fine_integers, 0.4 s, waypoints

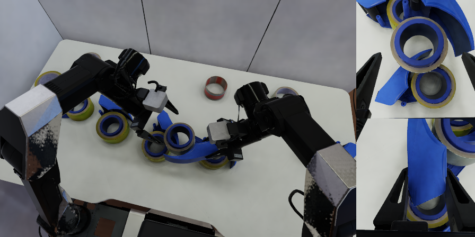R 261 -32 132, -28 65 -71, 92 40 0, 38. L 289 89 162, -13 -76 -63, -98 18 -1, 97. Camera 77 8 690, 41 10 -91, 23 -97 0
26100,-3222,13236,-13287,-20379,-5516,3827,28942,8910,16174,15145,-18214,7234,9654

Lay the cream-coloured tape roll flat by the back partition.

25994,-2635,13538,-13138,-20420,-5642,0,28878,8472,15645,15191,-18295,7134,9676
